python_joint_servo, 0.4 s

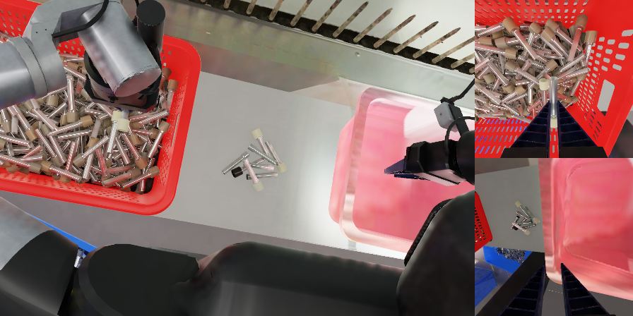R joints -22 -53 4 -126 -76 108 -43, 263 -226 266, 0 26 -97, -2 -96 -26, 26. L joints -42 76 -52 -113 73 75 40, 297 294 182, 1 -1 -100, 2 -100 1, 11. Camera 98 208 966, 18 -18 -97, 16 -96 21
right.servo_j([-0.386, -0.921, 0.078, -2.198, -1.335, 1.883, -0.745])
right.gripper.move(0.026)
left.servo_j([-0.728, 1.331, -0.908, -1.978, 1.275, 1.307, 0.703])
left.gripper.move(0.011)

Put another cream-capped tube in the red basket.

left.servo_j([-0.607, 1.348, -0.945, -1.774, 1.267, 1.134, 0.940])
left.gripper.move(0.000)
